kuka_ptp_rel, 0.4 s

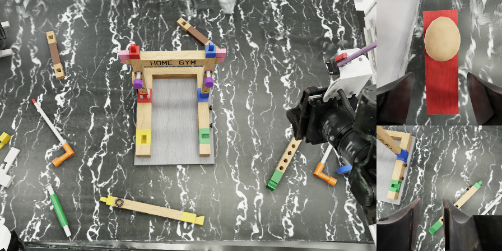R joints 8 60 55 -30 -10 0, 310 -237 233, 78 27 -56, 26 -96 -10, 30. L joints 21 133 107 -19 3 2, 557 507 70, 67 21 -71, 30 -95 1, 73. Camera 61 -27 803, 34 0 -94, 4 -100 2

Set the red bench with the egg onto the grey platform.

R: GRIP(29.1)
L: PTP_REL {A1 0.16, A2 0.18, A3 0.15, A4 0.08, A5 0.28, A6 0.05}
L: GRIP(33.8)
